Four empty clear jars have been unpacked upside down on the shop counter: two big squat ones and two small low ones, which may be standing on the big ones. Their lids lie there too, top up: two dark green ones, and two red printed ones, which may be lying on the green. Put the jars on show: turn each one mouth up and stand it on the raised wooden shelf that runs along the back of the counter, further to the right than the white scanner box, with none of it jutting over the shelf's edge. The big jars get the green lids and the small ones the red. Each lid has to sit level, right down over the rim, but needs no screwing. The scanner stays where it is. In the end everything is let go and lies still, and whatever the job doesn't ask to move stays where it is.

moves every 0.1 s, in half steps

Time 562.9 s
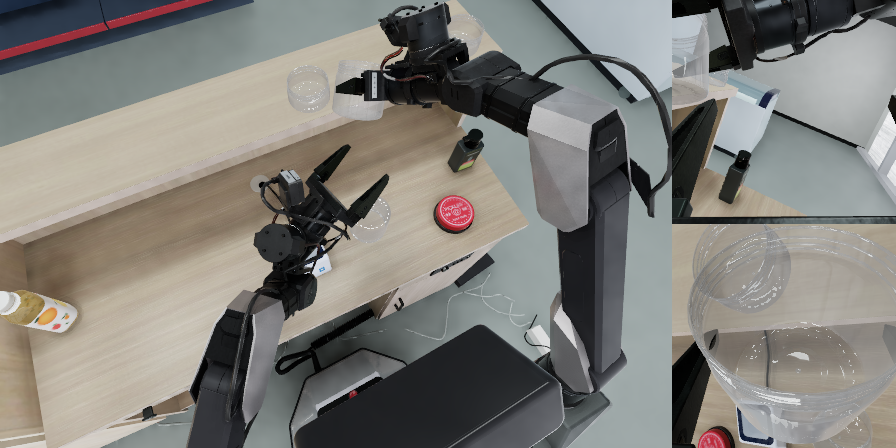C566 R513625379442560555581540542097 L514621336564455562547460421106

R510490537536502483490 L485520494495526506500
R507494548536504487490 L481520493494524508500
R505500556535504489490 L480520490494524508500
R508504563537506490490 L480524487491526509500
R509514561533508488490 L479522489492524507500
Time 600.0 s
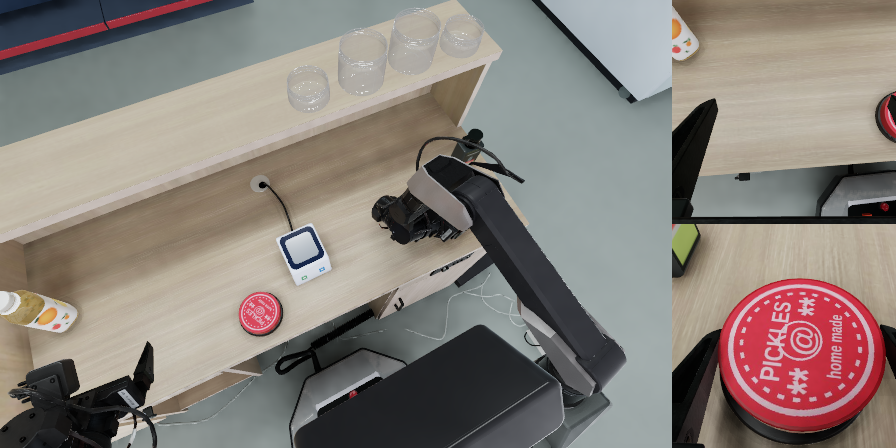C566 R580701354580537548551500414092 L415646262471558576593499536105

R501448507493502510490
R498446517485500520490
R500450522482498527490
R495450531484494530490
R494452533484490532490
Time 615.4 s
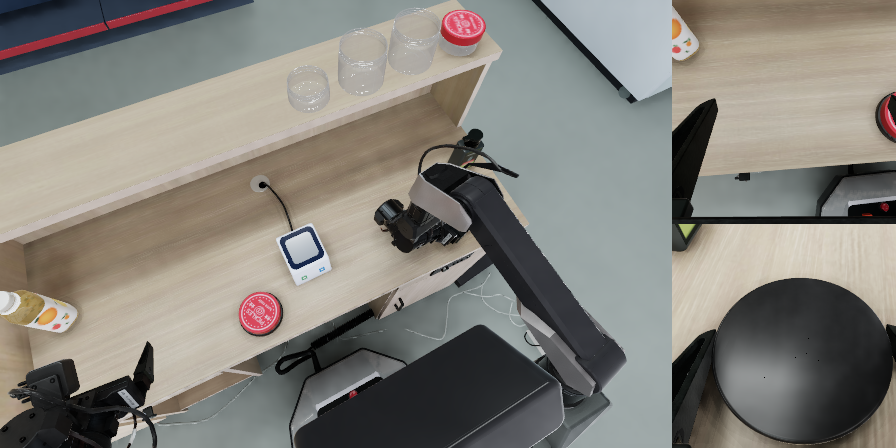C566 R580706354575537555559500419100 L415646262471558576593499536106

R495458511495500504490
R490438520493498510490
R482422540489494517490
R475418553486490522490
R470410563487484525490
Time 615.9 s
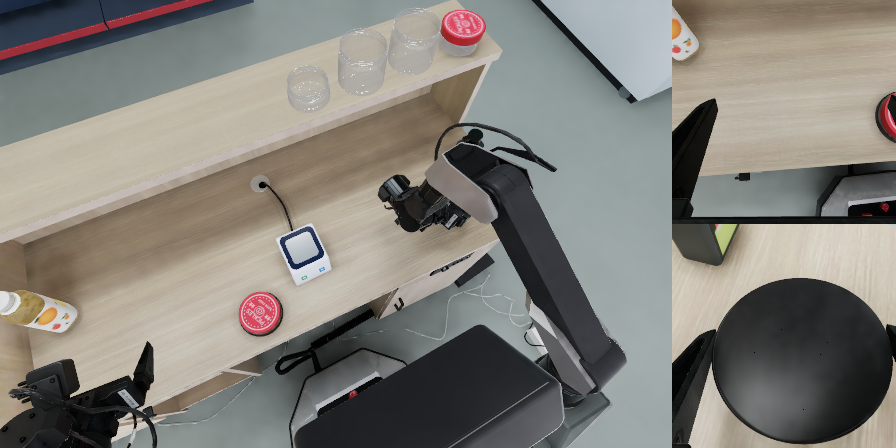C566 R576695360567552552564494424100 L415646262471558576593499536106

R467406569489480526490
R464396569493476526490
R466392566496472525490
R468386558502468523490
R470380554504468522490
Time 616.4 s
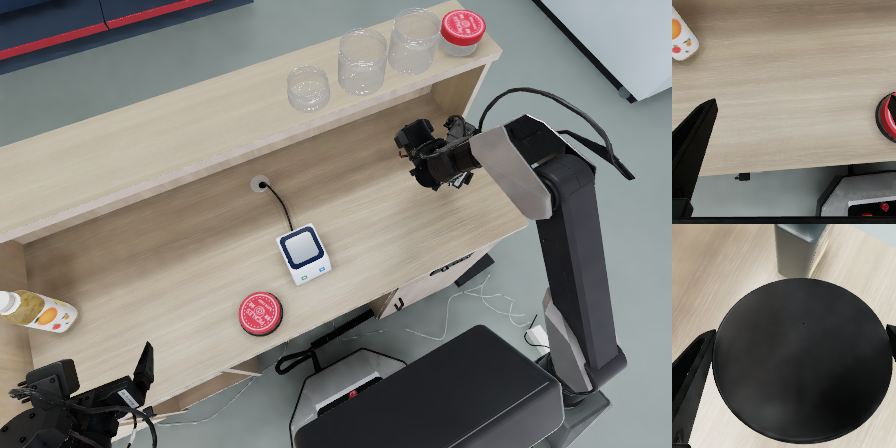C566 R568675373541569559583500444100 L415646262471558576593499536106

R471374548507466517490
R474370543511466514490
R476370533514464512490
R479368528515464510490
R481368519518466509490
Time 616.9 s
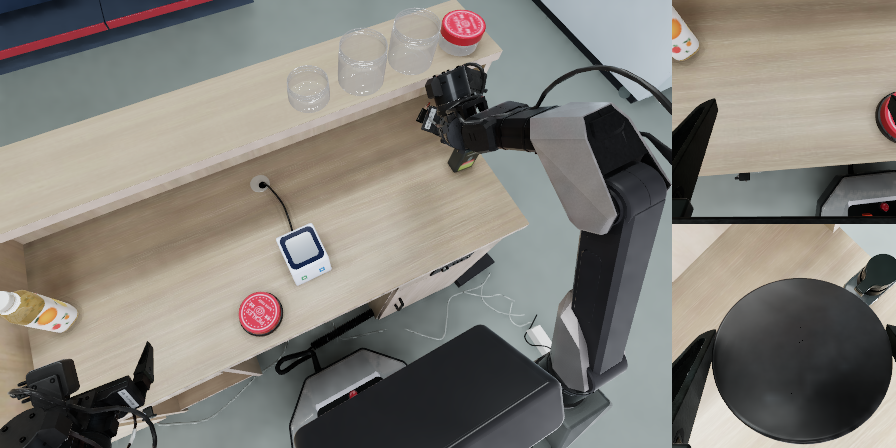C566 R561648381512569571596510474100 L415646262471558576593499536106

R483368516521466506490
R481382519523466503490
R478392525523466503490
R471412535524466501490
R468426540525468499490
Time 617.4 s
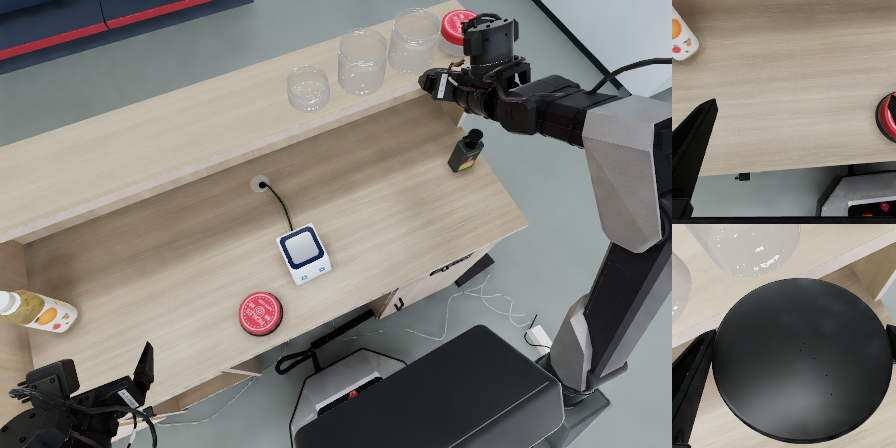C566 R555625386486556581599512508100 L415646262471558576593499536106

R466438543524470497490
R468444544525470495490
R472452542525472495490
R476456537525474495490
R487472529518484496490
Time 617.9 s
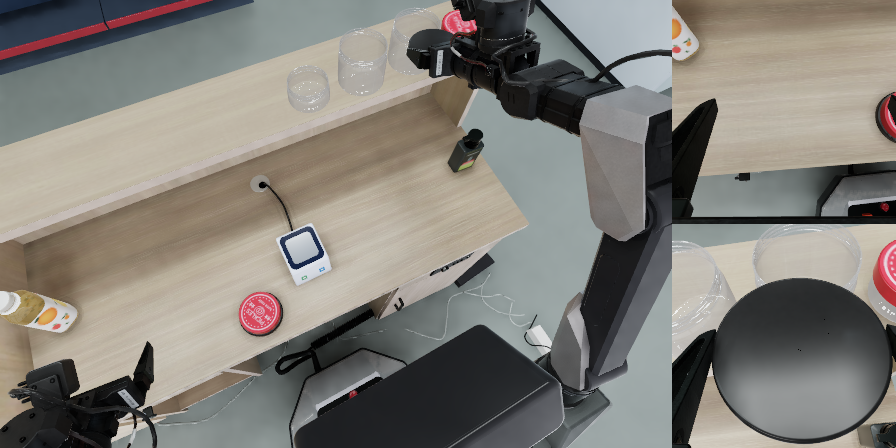C566 R547614395467541585594504534100 L415646262471558576593499536106

R495486522513492497490
R497494519508492497490
R498496513505496498490
R503498513
R503502511
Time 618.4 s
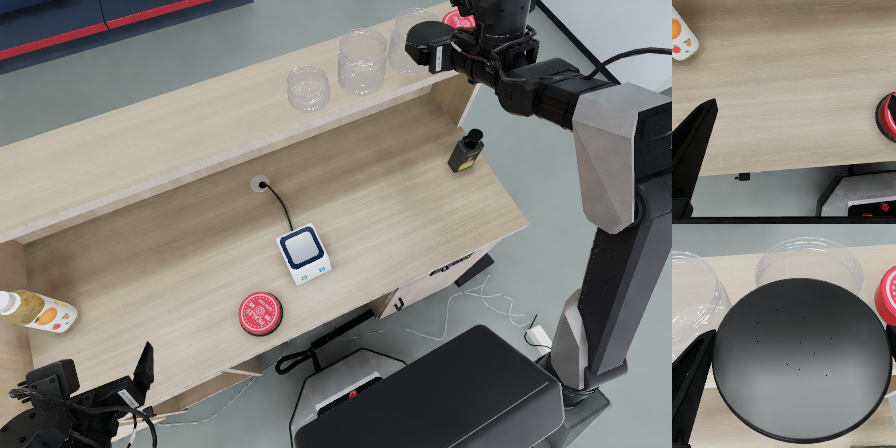C566 R547614398464538585592501539100 L415646262471558576593499536106

R503500508
R503498504
R499494502
R501494503
R500494500
R500494500
R500494500
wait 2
R494496521507498504490
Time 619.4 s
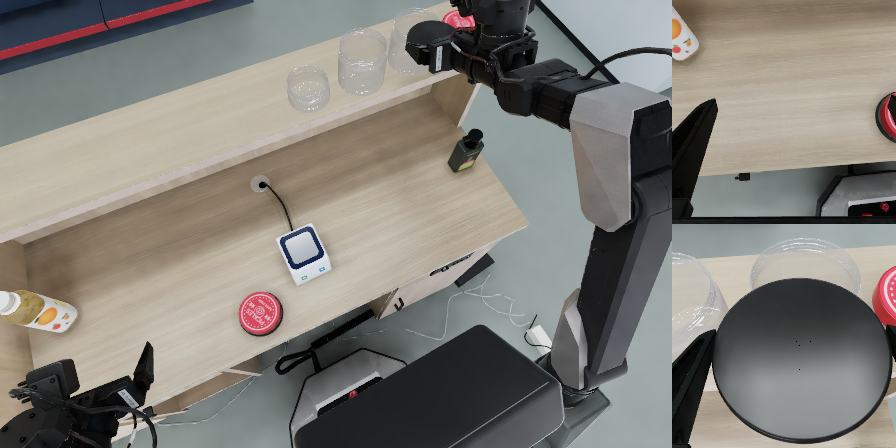C566 R547613400464537586592500538100 L415646262471558576593499536106

R487494543514498507490
R485502560518500509490
R485518564516500508490
R491520540507500504490
R493522530505500503490
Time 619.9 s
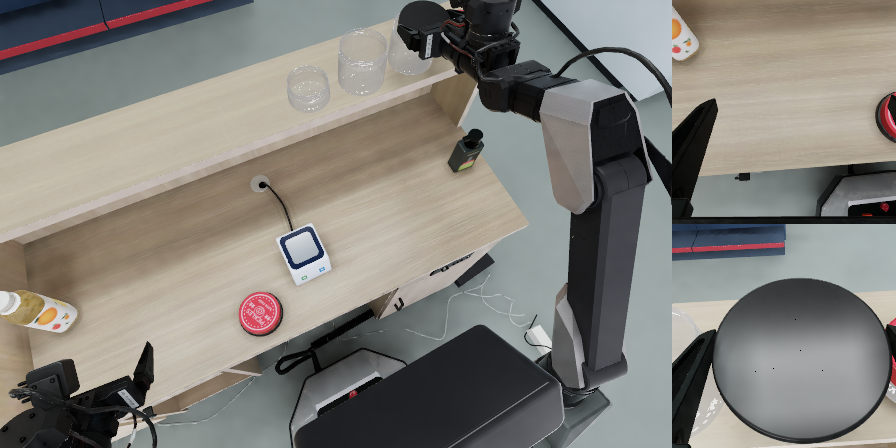C566 R544614411462524589592500539100 L415646262471558576593499536106

R493516530509500505490
R494516524507500504490
R497528514
R498526508
R498518508
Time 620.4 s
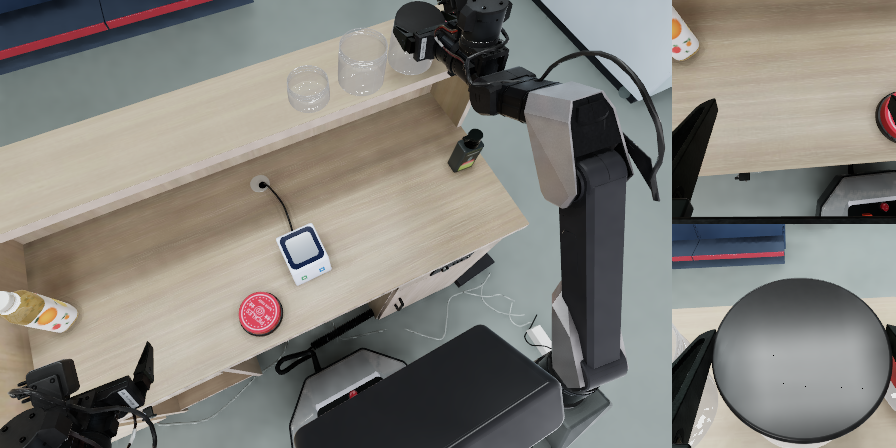C566 R543617415462520590592500539100 L415646262471558576593499536106

R497510510
R496502512
R495502513
R495502513
R497504510494500499490
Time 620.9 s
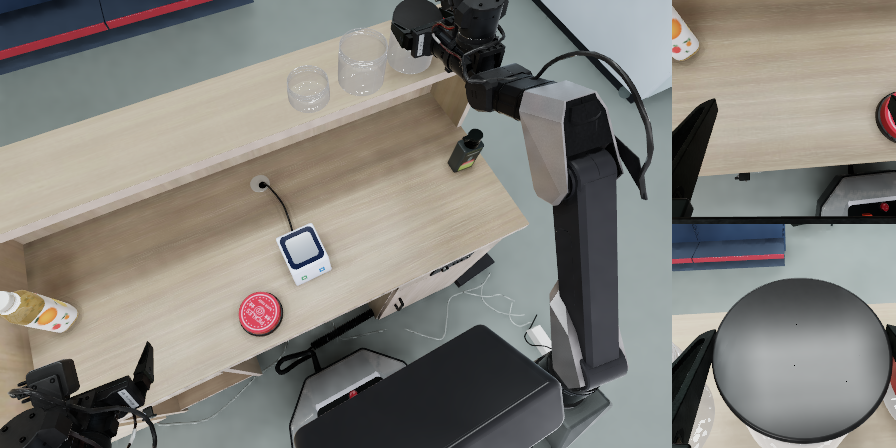C566 R542617417462520590592500539100 L415646262471558576593499536106

R496506507488500496490
R498504504483500494490
R498502504483500494490
R498502504485500494490
R498504504485500494490
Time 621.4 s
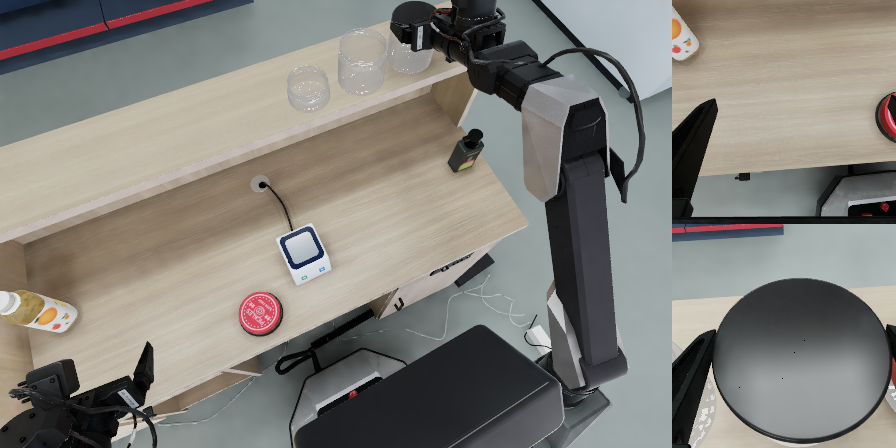C566 R542618418463532587592501539100 L415646262471558576593499536106

R499514502490500497490
R499516502
R500516500
R498510499
R498504499
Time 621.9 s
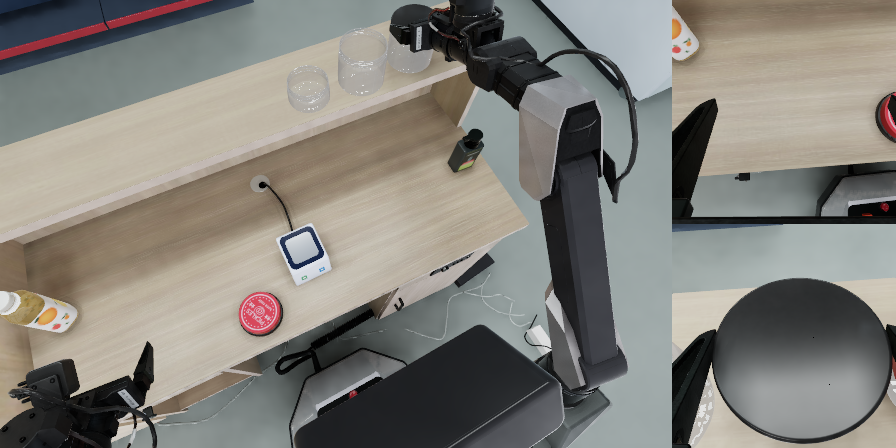C566 R542619418464536586592501539100 L415646262471558576593499536106

R500502500500500500514
R500502500500500500507
R498502499500500500506
R499504497
hold
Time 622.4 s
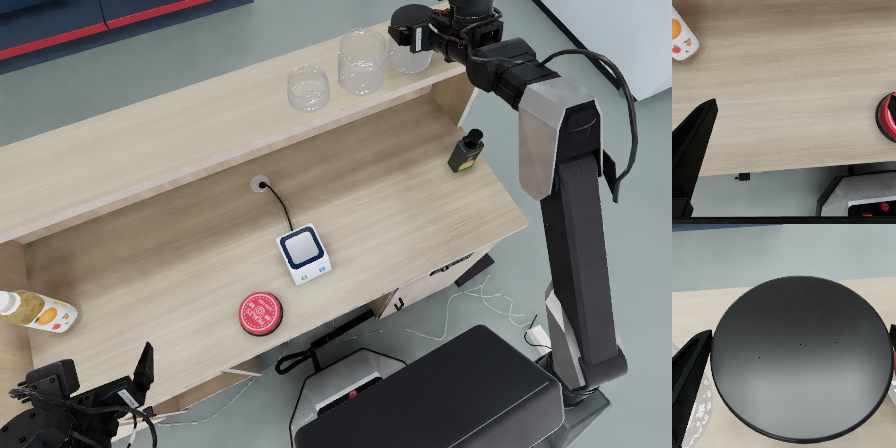C566 R542620418464536586592501539105 L415646262471558576593499536106

hold
hold
hold
hold
hold
hold
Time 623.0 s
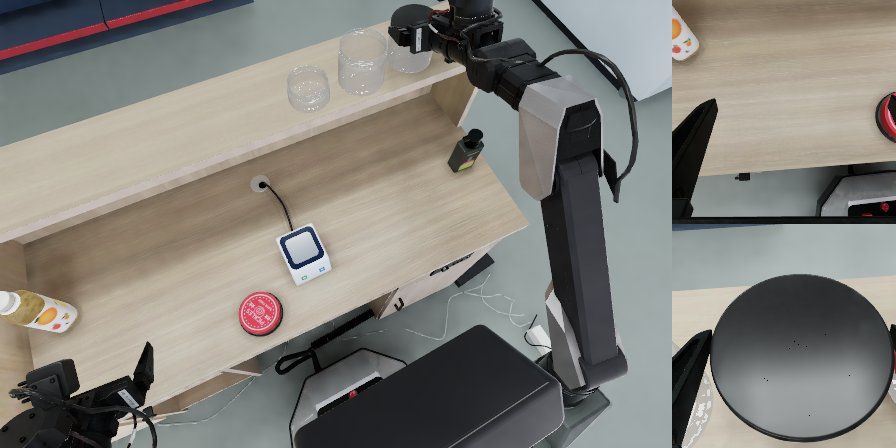C566 R542620418464536586592501539105 L415646262471558576593499536106

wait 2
R504496493
R507490486
R516474465
R521460446
R516462430501498498500
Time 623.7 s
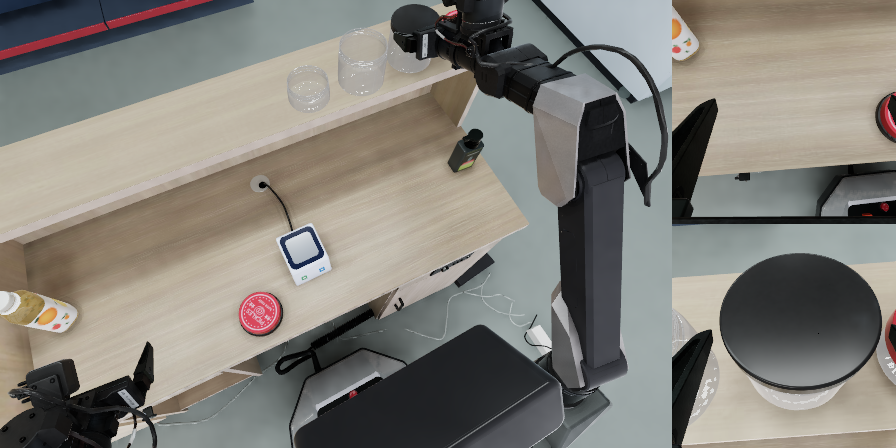C566 R544618411464538585592501538105 L415646262471558576593499536106

R504466421501496498500
R499480441
R480500447501492498500
R468516448502492496500
R460532441497492496500
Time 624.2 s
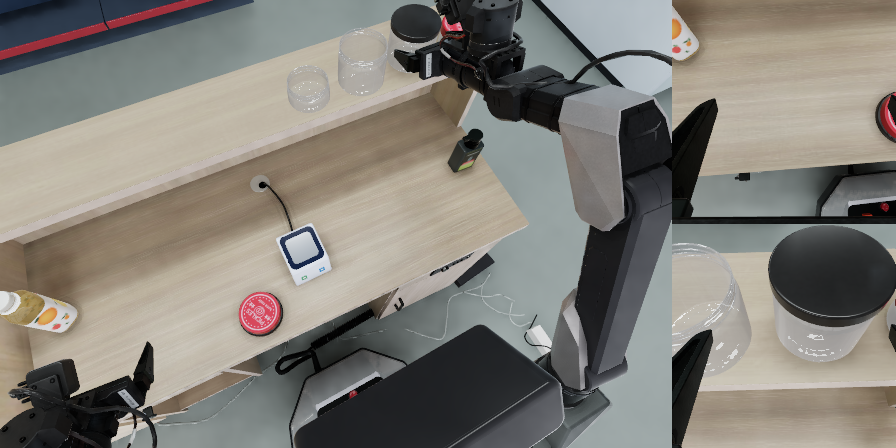C566 R541618397461538584590499543105 L415646262471558576593499536106

R459532441498490495500
R461528440498490495500
R460530439498490495500
R472520459499494497500
R475522456499492497500
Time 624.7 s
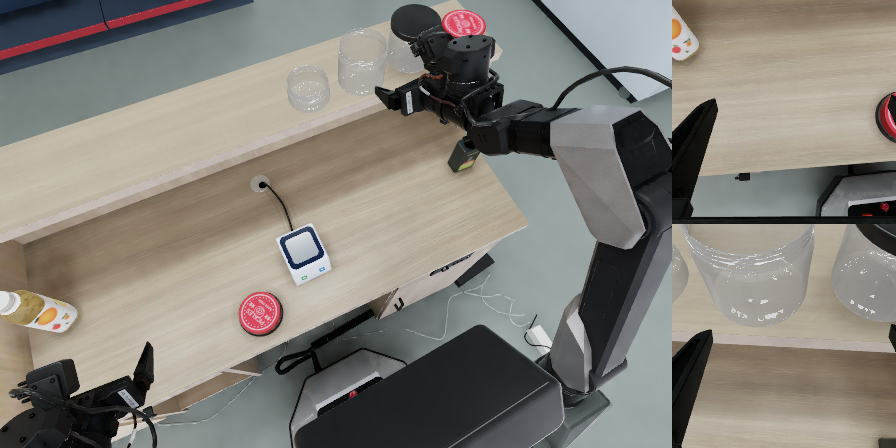C566 R533625385456540580587496549105 L415646262471558576593499536106

R476524447500492496500
R471532433500490496500
R477520452499492497500
R478524455500496496500
R471530451505496496500
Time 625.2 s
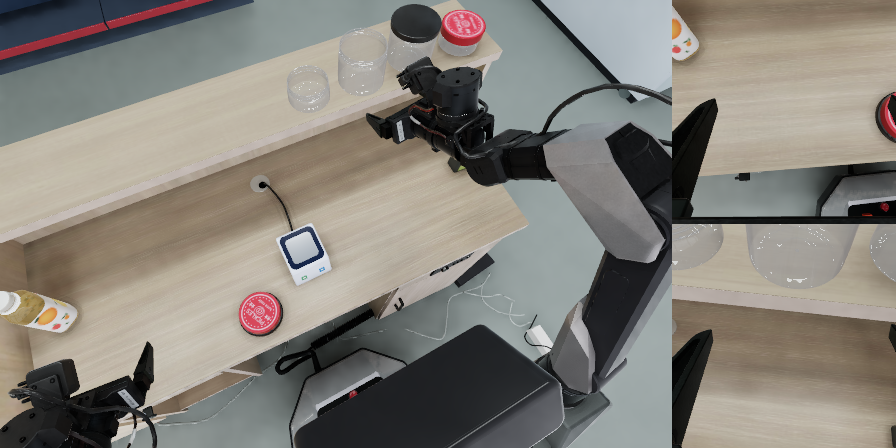C566 R529630375455541579585493552105 L415646262471558576593499536106

R462542438503492495500
R459548443504496493500
R457548449505500494500
R451556450505498494500
R467544467
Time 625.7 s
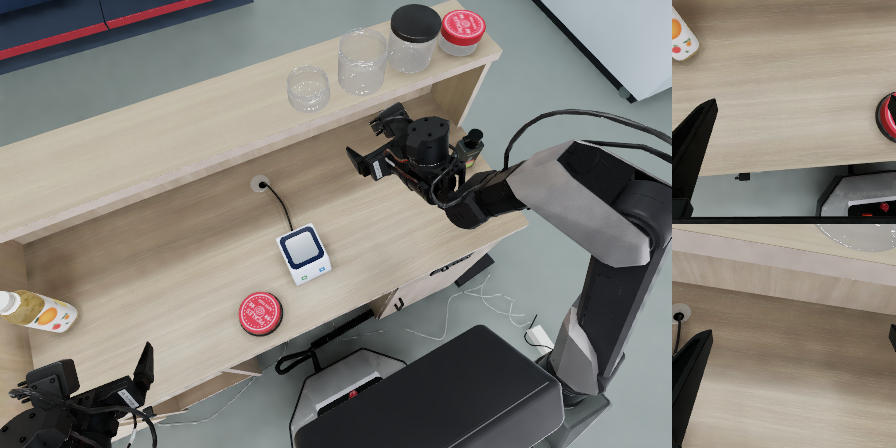C566 R519638363455537581584486553105 L415646262471558576593499536106

R471542465502500496500
R468540457506504496500
R456548441506502496500
R468546457
R470544458
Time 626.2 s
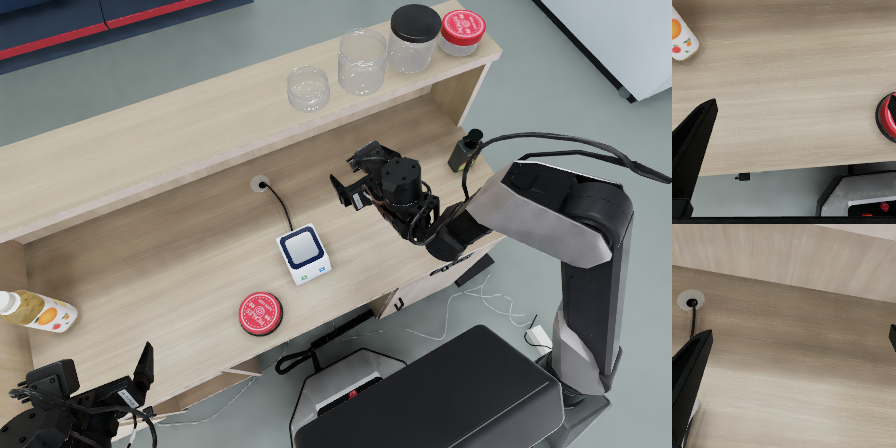C566 R512647353457535583584483551105 L415646262471558576593499536106

R467540454500500500500
R458544442
R470542458
R468540461496498500500
R464538457494500504500
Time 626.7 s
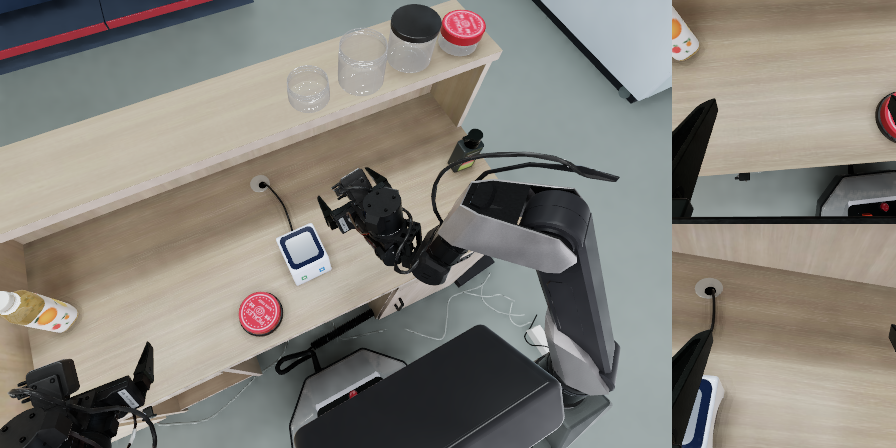C566 R505654343457535583585484550105 L415646262471558576593499536106

R453546447491496504500
R466538462493496501500
R466532465495498502500
R462534456494498504500
R452540444493494505500
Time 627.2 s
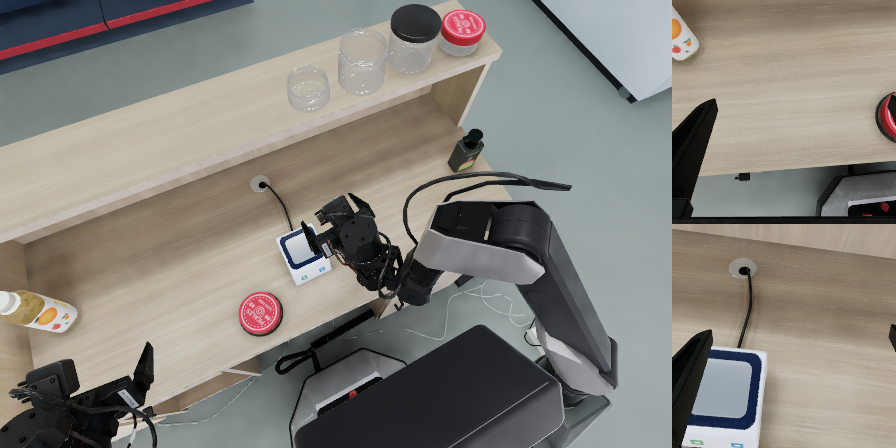C566 R496662333454538580584490553105 L415646262471558576593499536106

R467534458494496504500
R471534460495498502500
R468536452494498504500
R460540439491496504500
R472534454493496501500
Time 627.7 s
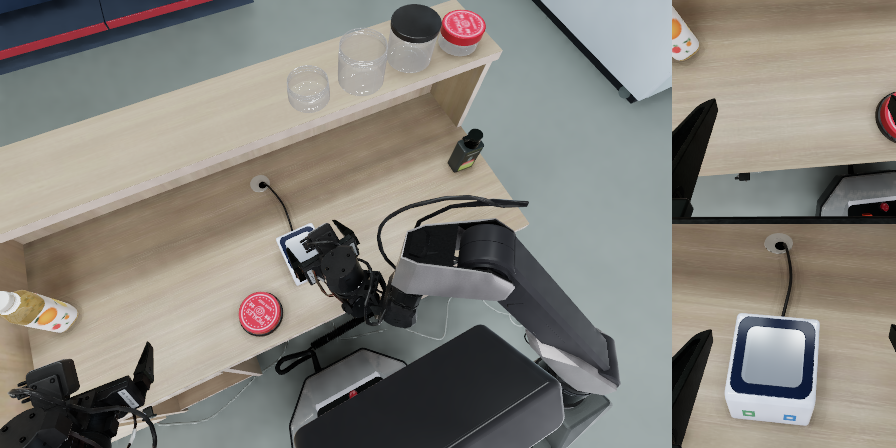C566 R489670321451541577583496555105 L415646262471558576593499536106

R475532456496496500500
R475534449494498504500
R468540436494496504500
R476532450496496500500
R476532454497496501500
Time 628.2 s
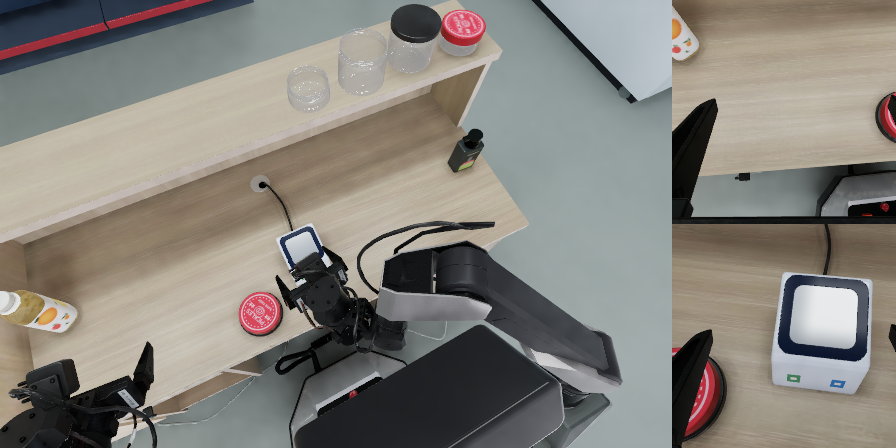C566 R483677310448544574582500558105 L415646262471558576593499536106

R470532449496496503500
R464538439496496503500
R475530453
R472532459502494501500
R463534454504494502500
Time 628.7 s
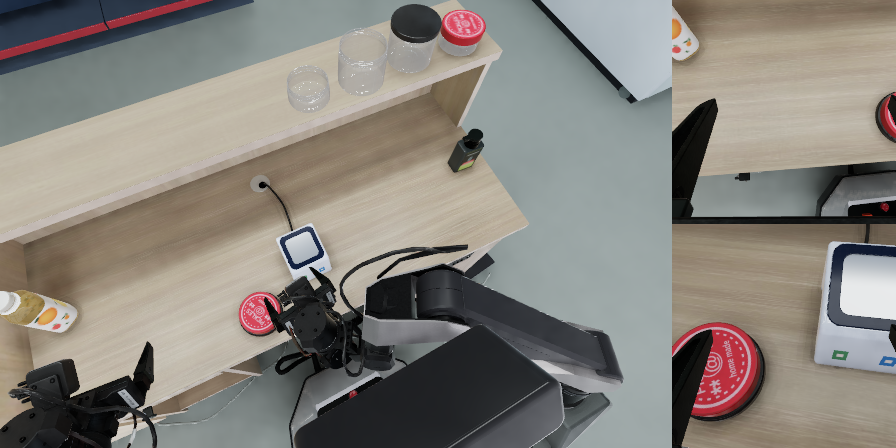C566 R476683300445543572580503560105 L415646262471558576593499536106

R457538449505494503500
R469534455503494499500
R475530465503496499500
R477524470504496500500
R477522470
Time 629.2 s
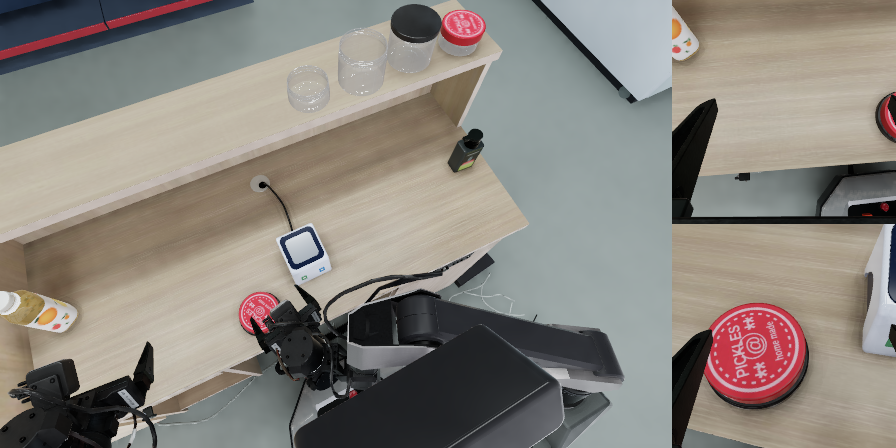C566 R470688292442540571578502563105 L415646262471558576593499536106

R482524470503496499500
R483518476
R489514483502498501500
R490512484
R491512486
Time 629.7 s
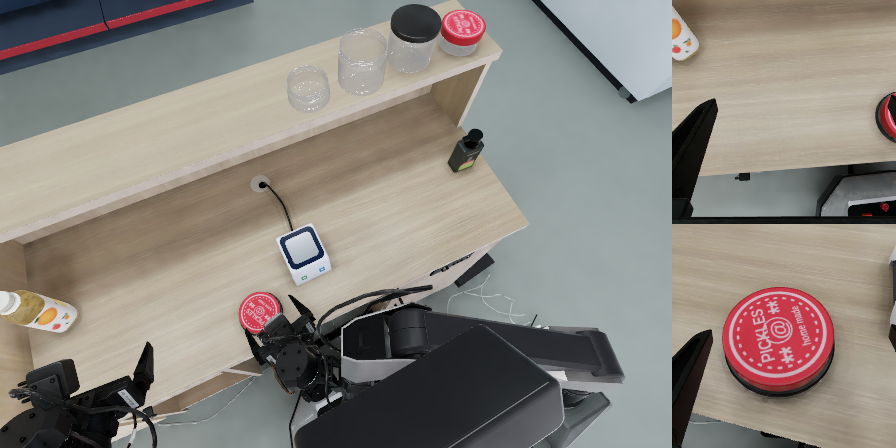C566 R466692287440539570577501564105 L415646262471558576593499536106

R491510486503498499500
R491510486
R493510487
R496506491
R498504495
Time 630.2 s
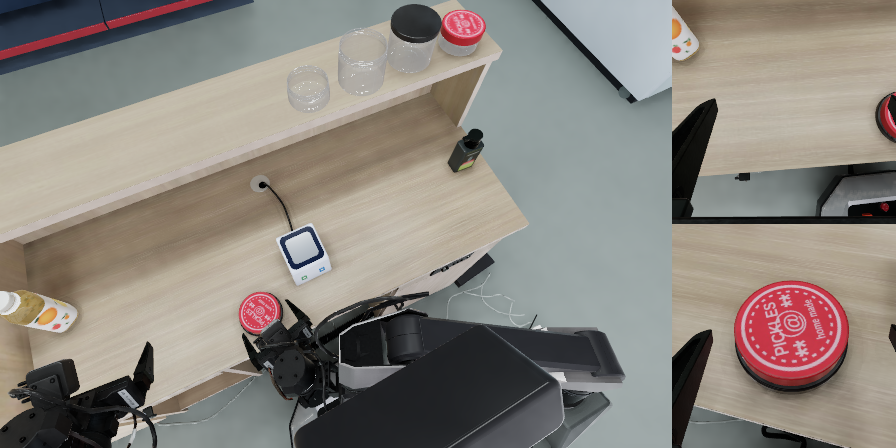C566 R465693285440538570576500565105 L415646262471558576593499536106

hold
hold
hold
hold
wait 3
R496510503
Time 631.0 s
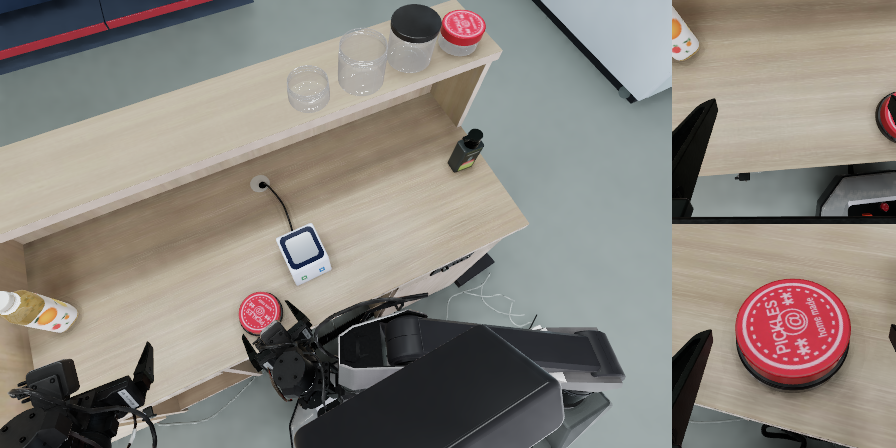C566 R464693284440538570576500565105 L415646262471558576593499536106

R493520505
R486538513
R481550519
R477546531
R475538535
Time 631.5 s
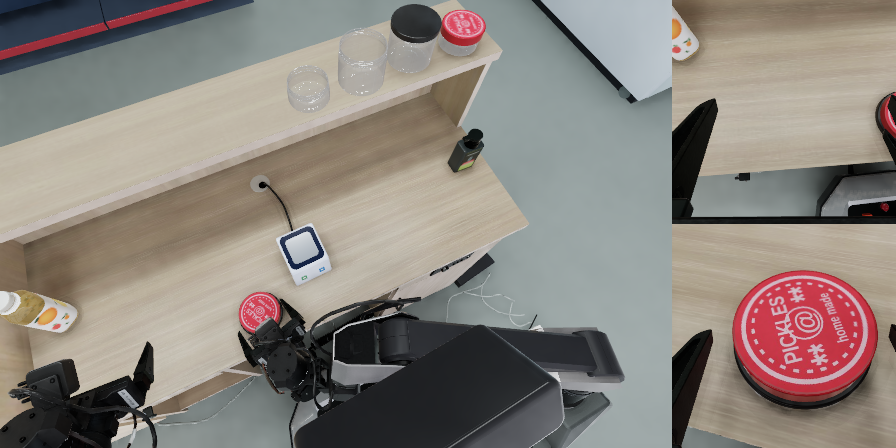C566 R460700287440538570576500565105 L415646262471558576593499536106

R481522528
R487512520
R493504510
R498502504
R500502504502500501460
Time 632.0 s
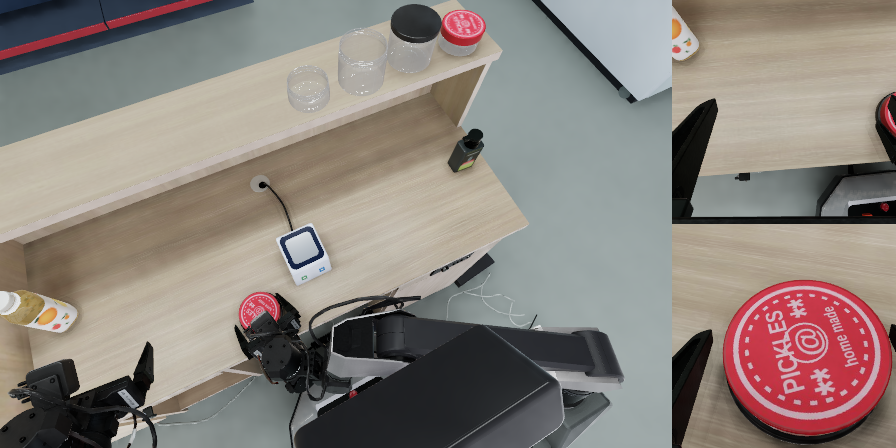C566 R458703291440538571576500565099 L415646262471558576593499536106

R501502503502500501460
R501502503500500500460
R501502503500500500460
R501502503500500500460
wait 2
R499490502
R499480502
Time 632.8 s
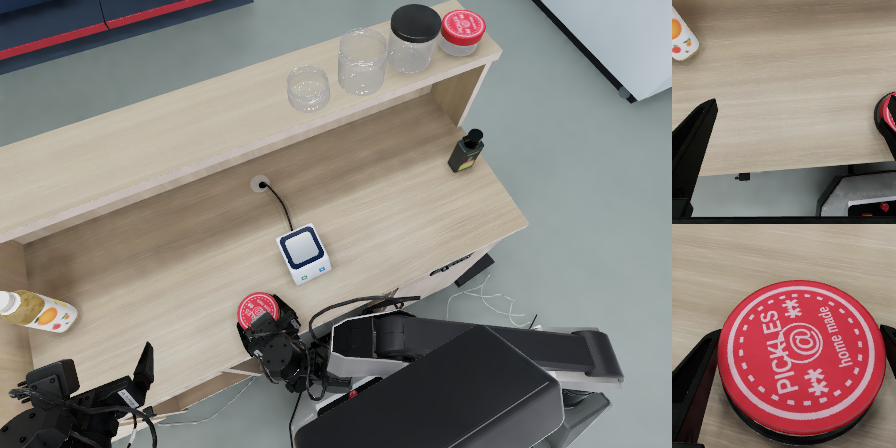C566 R458703291440537571576500565092 L415646262471558576593499536106

R503454513
R504430522
R509410548498502504490
R514402565500504504490
R527402583500506504490
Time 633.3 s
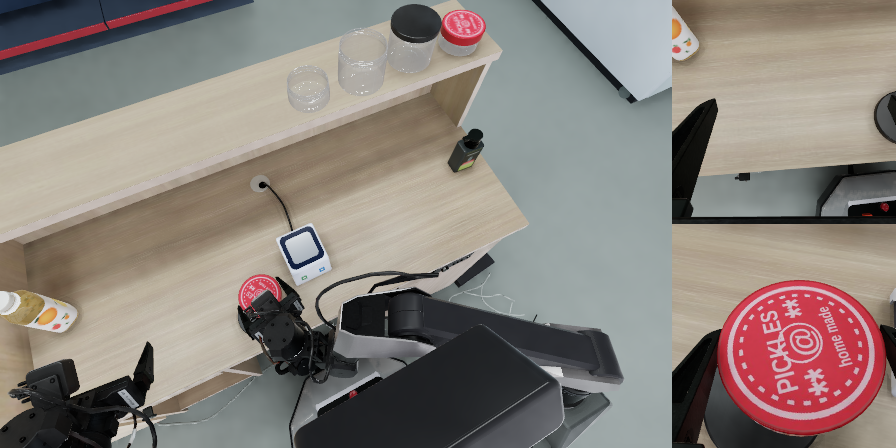C566 R461689300441538571577500564092 L415646262471558576593499536106

R534404587500506504490
R537406589499506502490
R536406588501506503490
R536404588501506503490
R538406587501506503490
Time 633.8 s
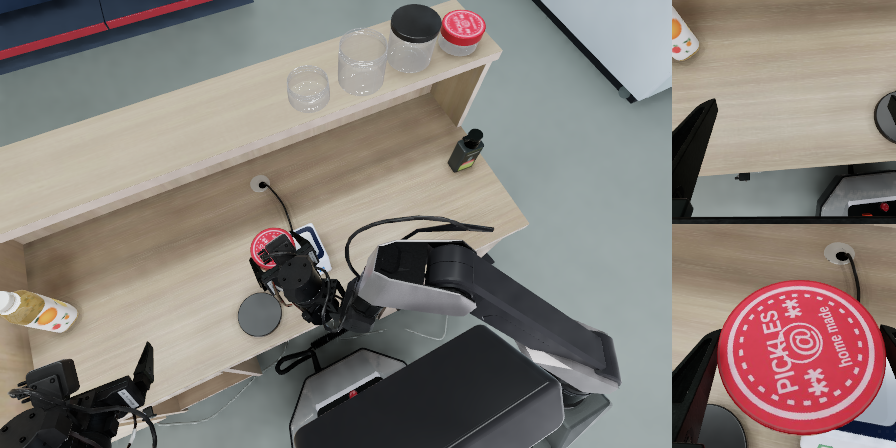C566 R470671320444539573579500561092 L415646262471558576593499536106

R540406588501506503490
R543406587502506505490
R544408585503506504490
R544410585501504503490
R542408585503504504490
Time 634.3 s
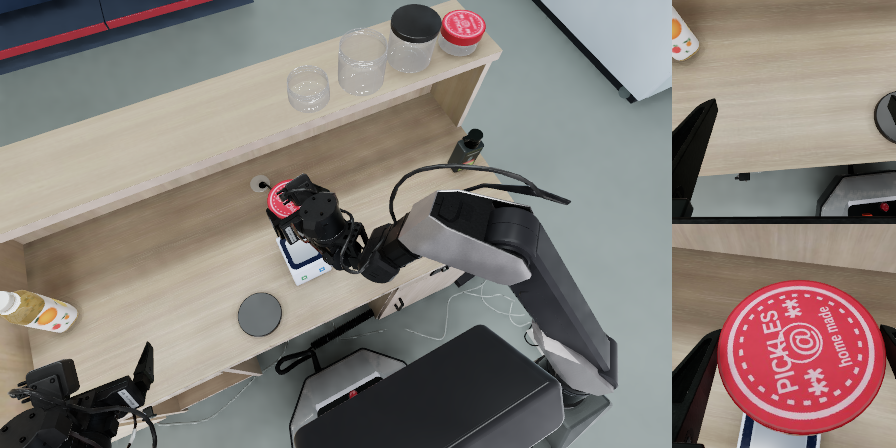C566 R480654340446541574581499559092 L415646262471558576593499536106

R542400589504506505490
R544400585504506506490
R545402584504506506490
R546402585504506505490
R545404584503506504490
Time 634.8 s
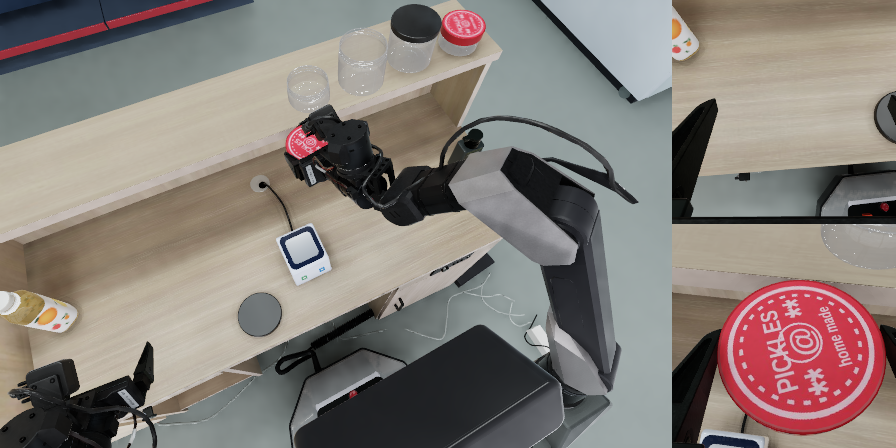C566 R489637357448540576582500557092 L415646262471558576593499536106

R545408579503506504490
R545414575504506505490
R533442553505504503490
R521468533
R511486519
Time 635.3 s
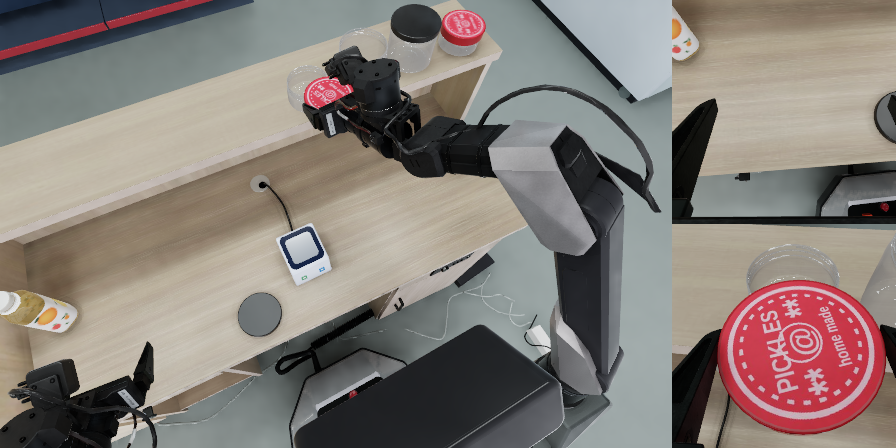C566 R498623373451537579585500553092 L415646262471558576593499536106

R505490512
R507490513
R504490509
R503496508
R500502509
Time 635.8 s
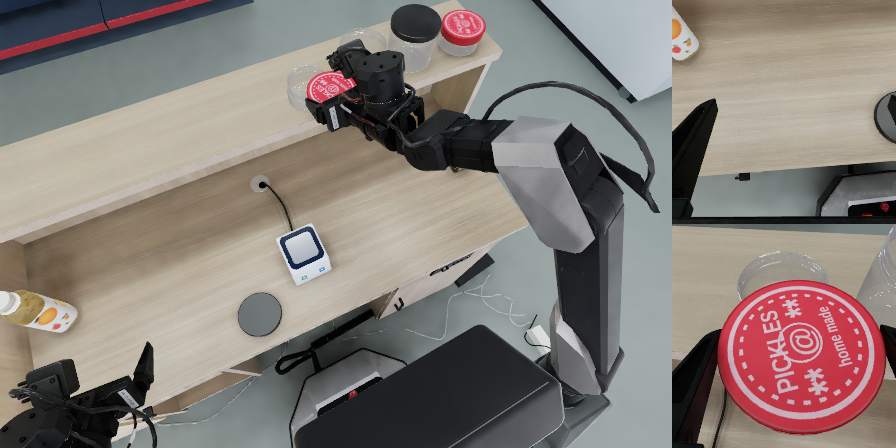C566 R500622375450538578584500554092 L415646262471558576593499536106

R499504506
hold
R496494498
R496492498
R498492499
R498494499
R498494499
hold
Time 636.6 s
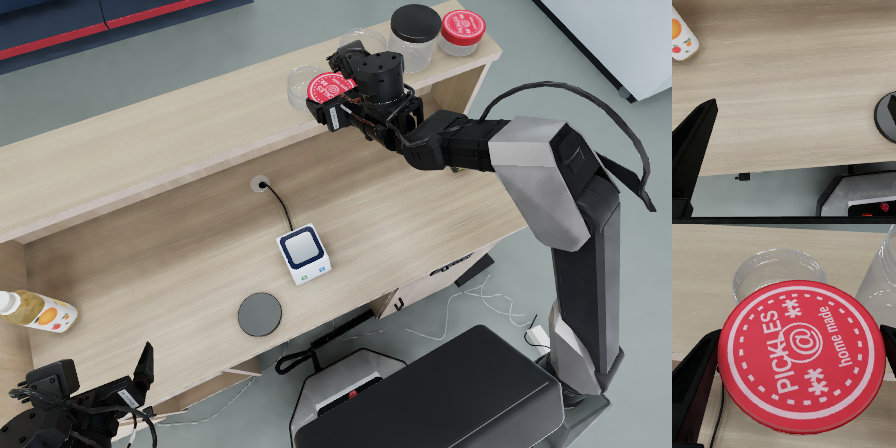C566 R500623376450538578584500554092 L415646262471558576593499536106

hold
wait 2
R485498517507502504490
R469498534512502506490
R458506546515500510490
R455524549516500508490
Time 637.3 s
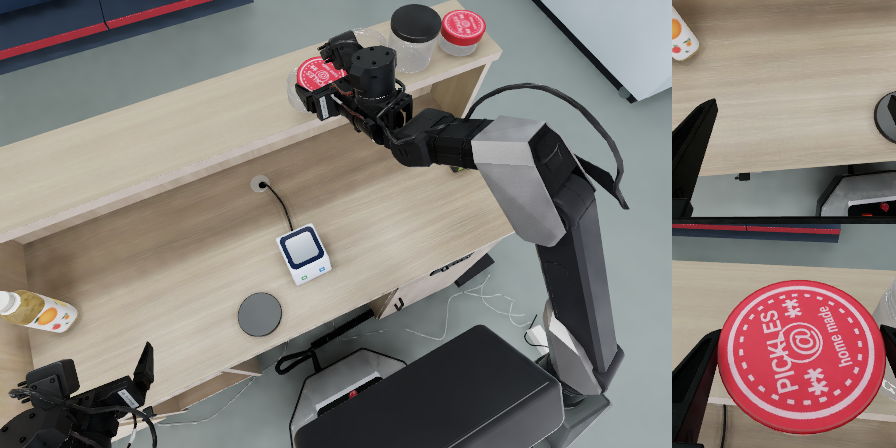C566 R495619381449528581585500553092 L415646262471558576593499536106

R463532542512500506490
R471536535508500506490
R484534523
R491530513
R496524507
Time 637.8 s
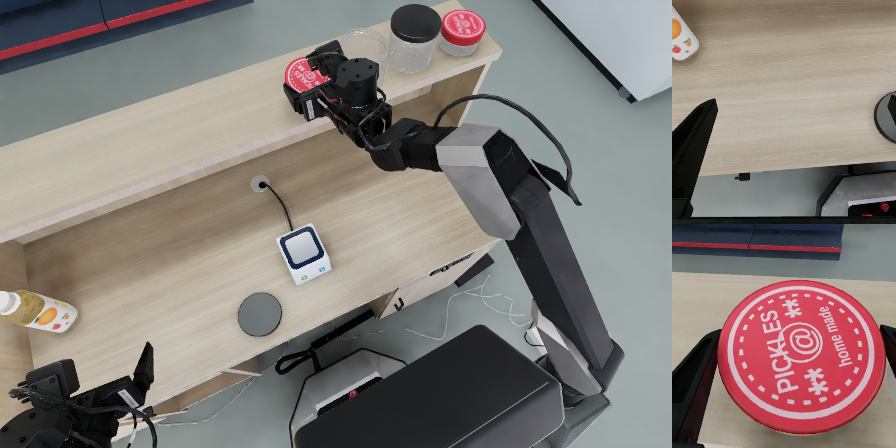C566 R488626388447521583584500554092 L415646262471558576593499536106

R497516505
R495510509
R493506510
R492506512
R492508512
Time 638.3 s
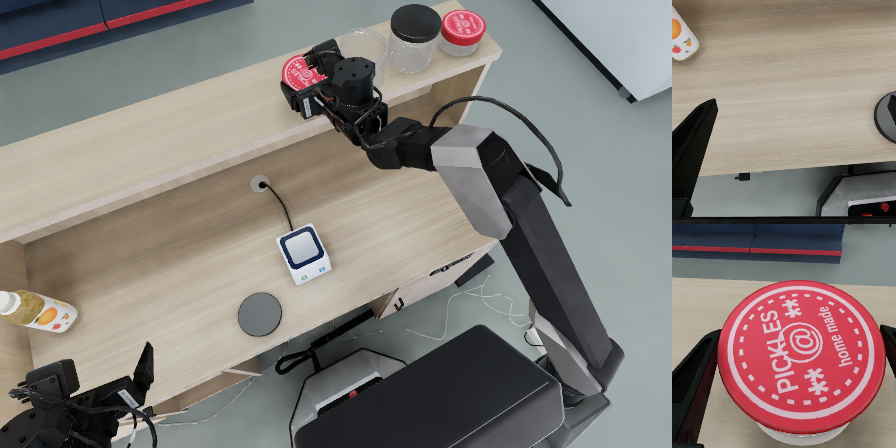C566 R487626389447519583584500554092 L415646262471558576593499536106

R495508511496500495490
R496508507490500493490
R497508505485500490490
R500504504483502489490
R500504504485502490490
